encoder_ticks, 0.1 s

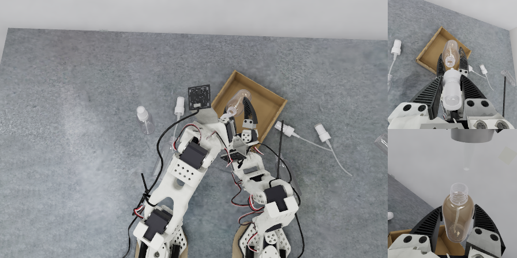R joints -23 13 60 -82 -54, 264 -26 145, 92 33 20, 18 -82 54, 37. L joints 23 -16 -15 80 -49, 206 -4 215, 60 -33 -73, 1 -91 42, 21. Camera -6 50 848, 29 1 -96, 5 -100 1
1783,2195,2731,1115,1428,37,2310,1870,1874,2954,1491,21

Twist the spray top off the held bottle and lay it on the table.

1786,2207,2727,1105,1428,0,2311,1852,1890,2945,1494,0
